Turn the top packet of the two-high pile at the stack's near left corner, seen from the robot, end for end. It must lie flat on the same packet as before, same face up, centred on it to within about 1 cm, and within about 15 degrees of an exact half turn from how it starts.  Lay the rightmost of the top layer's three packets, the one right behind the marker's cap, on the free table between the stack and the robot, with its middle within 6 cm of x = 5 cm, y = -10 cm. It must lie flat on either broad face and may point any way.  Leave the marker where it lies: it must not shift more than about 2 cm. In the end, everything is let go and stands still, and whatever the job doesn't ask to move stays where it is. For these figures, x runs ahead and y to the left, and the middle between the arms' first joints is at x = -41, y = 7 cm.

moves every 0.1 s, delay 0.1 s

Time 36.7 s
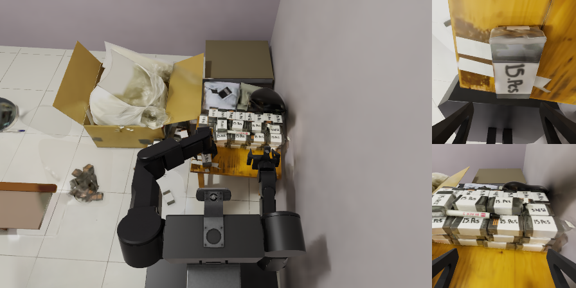C560 R555768403501533594600501499098e565782286 L488797404503596473599501512075e434728373

L507502499e508491505
L505501499e506491504
L501497505502501502500
L504497504
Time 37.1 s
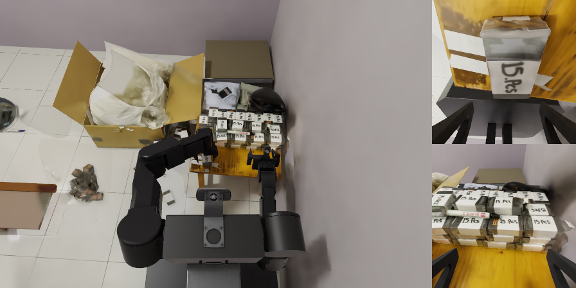C560 R555768403501533594600501499098e565782286 L489799403503595470599500512075e435726373

L504498503
L505498501
L504498501
L502499501
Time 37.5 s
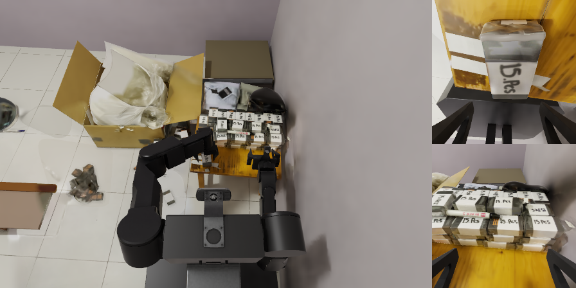C560 R555768403501533594600501499098e565782286 L489798403503595470599501512075e436726374

hold
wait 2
L502510502
L503521502501499500500
L502521498
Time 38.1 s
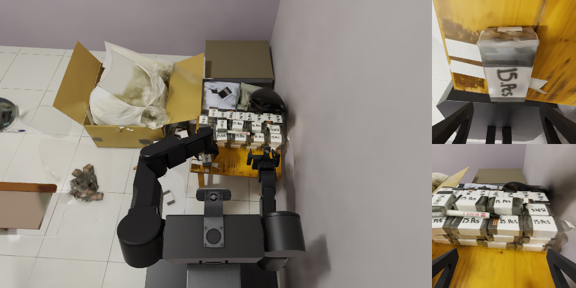C560 R555768403501533594600501499098e565782286 L490799405503596473599500512075e437726374

L499520492497499500500e506502500
L498515494e504497501
L494510500500501503500
L497505502500500501485
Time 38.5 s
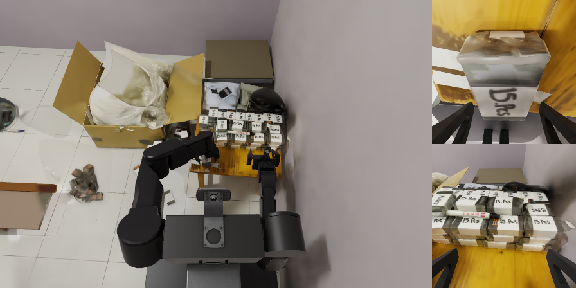C560 R555768403501533594600501499098e565782286 L491806404505595471599499514075e440727374

L499504499500500501485
L499503498500501501466
L499503497500501501475e502496502
L499503497500501501488e502496502
